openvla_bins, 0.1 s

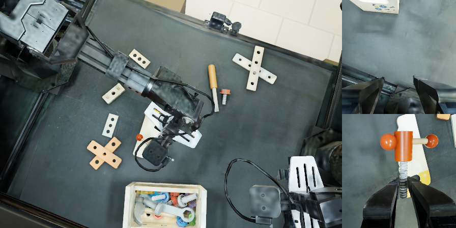R -18 43 702, -29 26 92, -80 -59 -8, 9. L 242 169 548, -8 18 98, -3 -98 17, 47. Camera 779, 0 -18 -98

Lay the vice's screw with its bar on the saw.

124 125 134 127 128 132 0 128 128 128 128 128 128 200
